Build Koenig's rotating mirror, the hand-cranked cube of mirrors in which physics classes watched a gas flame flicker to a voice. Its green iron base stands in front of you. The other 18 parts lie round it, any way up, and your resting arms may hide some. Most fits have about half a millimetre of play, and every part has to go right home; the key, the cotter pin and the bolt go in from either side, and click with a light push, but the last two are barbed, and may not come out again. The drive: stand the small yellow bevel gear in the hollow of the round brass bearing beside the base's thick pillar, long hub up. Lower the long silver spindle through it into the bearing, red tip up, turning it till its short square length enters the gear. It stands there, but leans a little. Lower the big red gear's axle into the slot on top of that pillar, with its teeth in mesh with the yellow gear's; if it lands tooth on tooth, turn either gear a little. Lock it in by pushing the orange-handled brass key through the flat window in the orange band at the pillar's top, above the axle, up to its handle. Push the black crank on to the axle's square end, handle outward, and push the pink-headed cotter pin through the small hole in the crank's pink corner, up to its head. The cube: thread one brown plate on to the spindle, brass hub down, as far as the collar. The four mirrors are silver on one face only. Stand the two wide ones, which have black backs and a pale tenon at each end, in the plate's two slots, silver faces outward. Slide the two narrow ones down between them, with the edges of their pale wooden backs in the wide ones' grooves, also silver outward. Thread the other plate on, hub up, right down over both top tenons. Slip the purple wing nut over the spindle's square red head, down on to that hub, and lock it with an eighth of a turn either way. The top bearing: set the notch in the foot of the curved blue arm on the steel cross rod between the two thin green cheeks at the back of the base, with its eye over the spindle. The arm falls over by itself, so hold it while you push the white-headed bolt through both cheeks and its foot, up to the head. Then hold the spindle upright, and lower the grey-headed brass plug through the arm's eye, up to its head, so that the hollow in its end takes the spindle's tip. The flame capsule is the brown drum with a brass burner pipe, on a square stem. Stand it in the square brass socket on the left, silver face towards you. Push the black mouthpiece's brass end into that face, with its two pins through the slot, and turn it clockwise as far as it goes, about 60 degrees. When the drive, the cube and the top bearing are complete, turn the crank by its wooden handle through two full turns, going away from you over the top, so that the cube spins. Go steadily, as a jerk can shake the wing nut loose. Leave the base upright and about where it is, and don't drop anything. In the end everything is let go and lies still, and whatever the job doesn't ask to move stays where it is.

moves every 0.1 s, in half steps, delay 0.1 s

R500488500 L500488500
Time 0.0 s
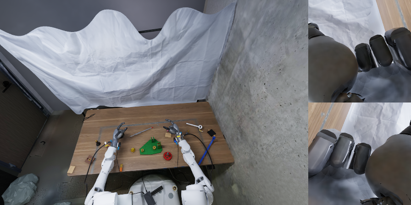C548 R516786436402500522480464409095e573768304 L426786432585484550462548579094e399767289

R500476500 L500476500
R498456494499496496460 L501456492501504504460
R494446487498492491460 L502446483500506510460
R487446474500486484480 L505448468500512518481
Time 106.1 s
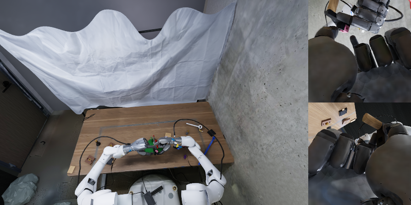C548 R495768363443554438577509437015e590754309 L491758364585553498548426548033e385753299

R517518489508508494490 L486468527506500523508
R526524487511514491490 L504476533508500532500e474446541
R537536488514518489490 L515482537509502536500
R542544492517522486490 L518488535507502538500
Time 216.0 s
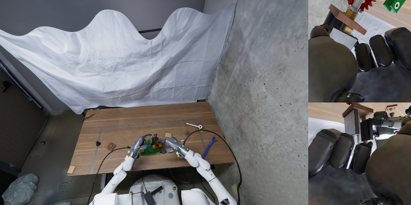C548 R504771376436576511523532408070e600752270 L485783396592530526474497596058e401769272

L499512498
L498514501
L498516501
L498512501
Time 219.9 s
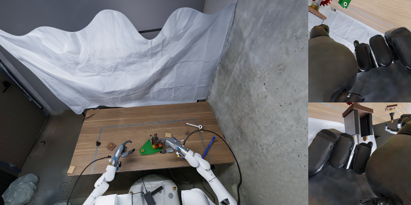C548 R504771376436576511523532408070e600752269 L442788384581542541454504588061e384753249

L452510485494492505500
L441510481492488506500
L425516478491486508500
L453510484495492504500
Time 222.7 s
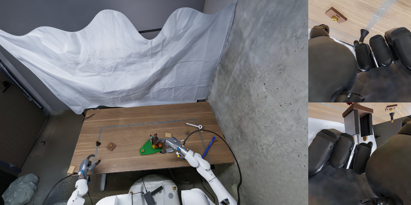C548 R504771376436576511523532408071e600752269 L367801363542571557415508552061e382733226

L453508484494492502500
L441510481494488505500
L421514476492484506500
L452508485495490504500
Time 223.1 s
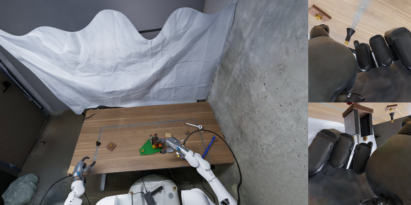C548 R504771376436576511523532408071e600752269 L356803360536574557411508545061e382732226

L452508485494492505500
L442510483494488505500
L423512478492486506500
L451506488495490504500
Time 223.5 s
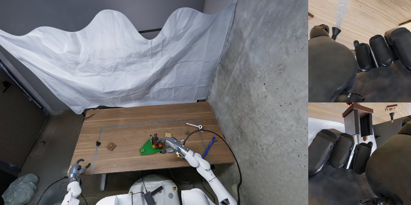C548 R504771376436576511523532408071e600752269 L346805356529578556408507538061e382732226

L451506488494490505500
L443508487494490505500
L426508482492486506500
L451504488495490504500
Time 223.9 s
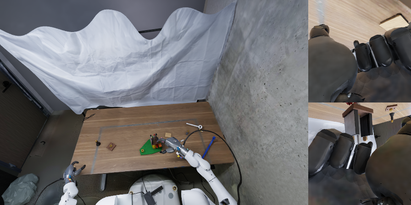C548 R504771376436576511523532408071e600752269 L335807353522581555405505531061e381732227

L454504491495492504500
L440508487494490505500
L426510482492486506500
L453504489495490504500
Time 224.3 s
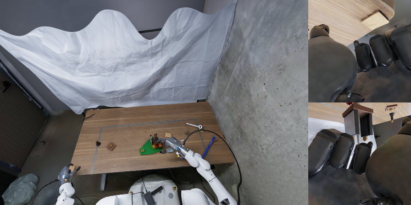C548 R504771376436576511523532408071e600752269 L324809350515584552403503524061e380732229

L462502492497492503500
L460504492497492503500
L456506490495492504500
L465504492497494503500
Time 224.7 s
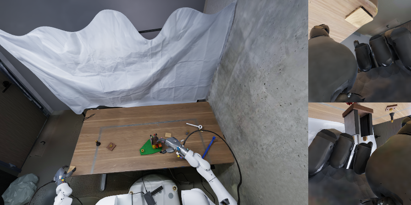C548 R504771376436576511523532408071e600752269 L316810348510585551402501518061e379733231

L474504493497496503500
L481504495497496503500
L485504497
L486502499498498501500
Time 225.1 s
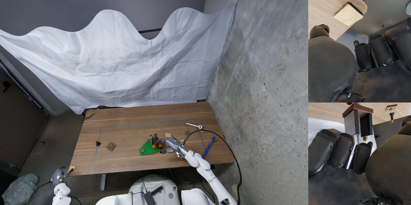C548 R504771376436576511523532408071e600752269 L311811346507586550401500515061e378733232

L485502497497496500500
L485502497
L485502497498498501500
L490500498
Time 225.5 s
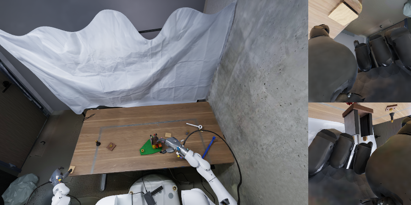C548 R504771376436576511523532408071e600752269 L308811345506587549401500513061e378733233

hold
hold
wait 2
L502510499
L502518496
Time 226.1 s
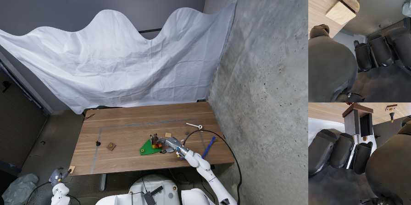C548 R504771376436576511523532408071e600752269 L307811345505587549401499513061e378734234

L502536490
L503542487
L504540486
L503532495
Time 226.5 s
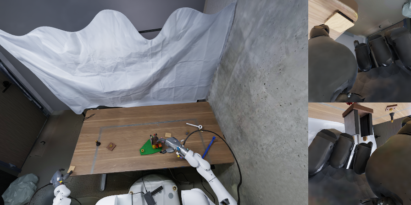C548 R504771376436576511523532408071e600752269 L307817344505587549401499513061e378736234

L502526499
L503524500
L502518499
L503516503500500500493
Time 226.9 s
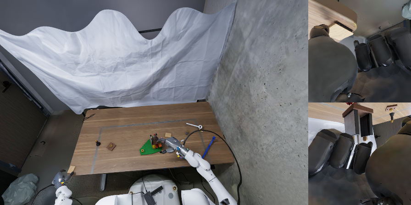C548 R504771376436576511523532408071e600752269 L308822343505587549401499513061e379738236

L499514506500500500493
L502516509
L499508506
L501506504
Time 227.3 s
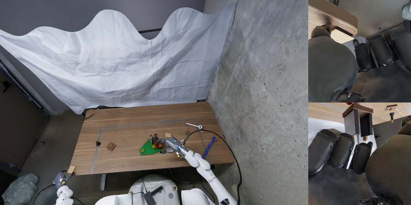C548 R504771376436576511523532408071e600752269 L308825344505587548401499513054e379740237

L501504504
L501504504500500500460
L501504502500500500460
L499504496497498500460
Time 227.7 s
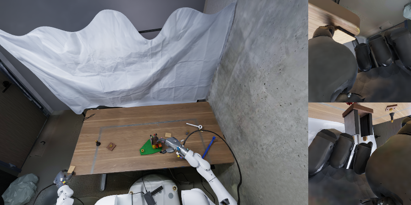C548 R504771376436576511523532408071e600752269 L308825346505587549401498513043e379740238

L499504496497498500460
L499504496499500498460
L501506494
L501506494
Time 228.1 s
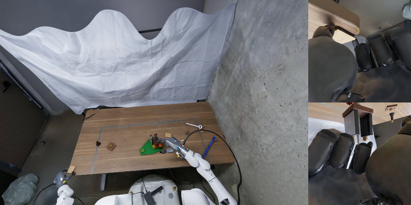C548 R504771376436576511523532408071e600752269 L308825346505587549401498513043e379740238

L501504494
L501504494
L501504494
L501504494
L501504494
L500504497
L500504497
L500504497
L500504497
L500504497
L500504497
L500504497
L502504499
hold
R508498488497500500500 L502496499
R518494478494500499500 L502488499
R536482468487498497500 L505468503500502503490
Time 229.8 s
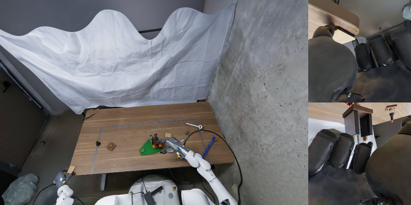C548 R505770375436576510522531408071e600751268 L308825345506587548401499513043e379739238

R549472462482498497500 L509448514499504506490
R541476474486500496500 L508450519502504506490
R543464493480498498500 L527444537502510512490
R552442507473496499500 L545438549501516517490
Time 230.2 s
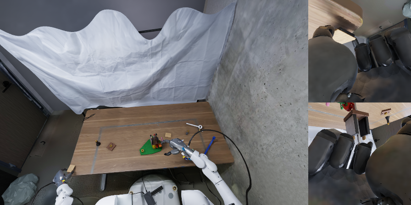C548 R513765369436577500524519405071e604744264 L310819346504588547401497515043e378736236

R549436532480496498500 L558434559504520520490
R534446545486496499500 L556444553502520519490
R525448549487494500500 L556456547500518518490
R516466533494496499500 L535468533500512513490
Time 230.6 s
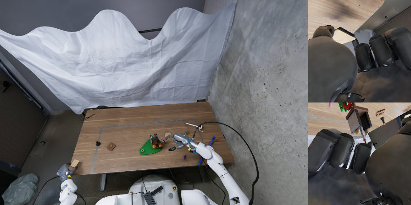C548 R520754374436575485527505404071e609738271 L320809355499589546405485526043e376732235

R511472535497498500500 L539470532502512512490
R506470539493496501500 L546466535501516517490
R508460551493496501500 L563456546501520520490
R505474535 L541470531502512512490
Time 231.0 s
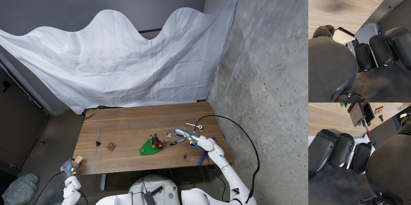C548 R522748381436574480530500405071e611733281 L328804361494589546409476535043e375730236

R503484523 L541472528502514512490
R501488517498498501500 L548466533500516516490
R502486522e491512528 L565458545500520518490
R501490514e491520518 L542472530502514512490
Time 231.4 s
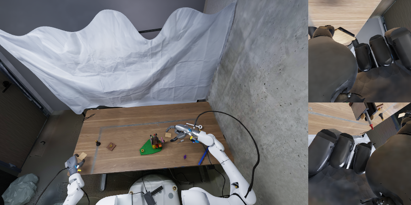C548 R523745386436573478531498405071e611730287 L336799366490588546416468544043e373727237

R499492508 L543474527502514512490
R500496503 L551468531501516517490
L568458543501520520490
L568460540501520520490
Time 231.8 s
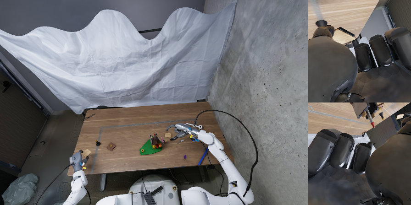C548 R523744387436573478531499405071e610733288 L345794372486587546424460552043e371725240

Re494514502 L567462538500522518490
Re493516503 L566464537501522517490
R498496501 L566462537501520520490
R497496500 L569462537501520520490
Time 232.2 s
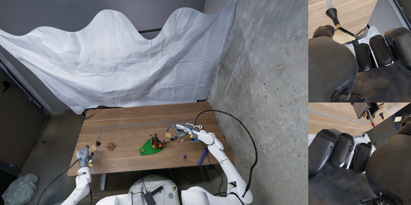C548 R523744388436573478531498405071e610734288 L356788378480586548437452561043e368721245

L569466534501520517490
L568468533500520518490e495496522
L569466531500522518490e495498522
L568464533501520517490
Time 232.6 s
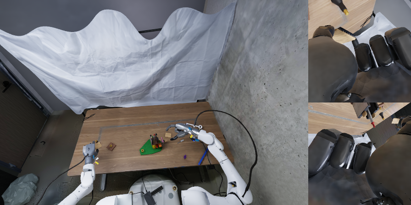C548 R523744388435573478531499405071e610735288 L368782384475584549453445569043e366718251

L568462533502520519490
L572464532501522520490e494494528
L568470527500520518490e498504520
L567468528501520517490
